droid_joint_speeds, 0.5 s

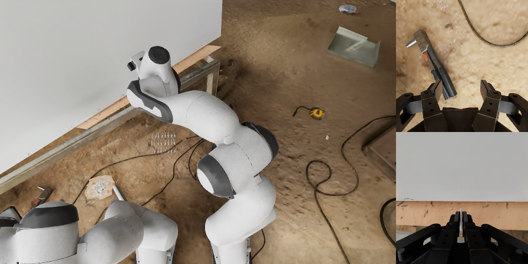R joints 21 1 11 -113 9 144 -60, 573 190 405, 38 34 -86, 65 -76 -1, 4. L joints -23 -23 113 -134 8 146 92, 59 700 152, 29 5 -96, -75 -61 -26, 58. Camera -176 -9 1205, 53 -3 -85, -6 -100 0

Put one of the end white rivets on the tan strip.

[0.00, 0.00, 0.00, 0.00, -0.01, 0.00, 0.00, 0.72, 0.00, 0.00, 0.00, 0.00, 0.00, 0.00, 0.00, 0.32]
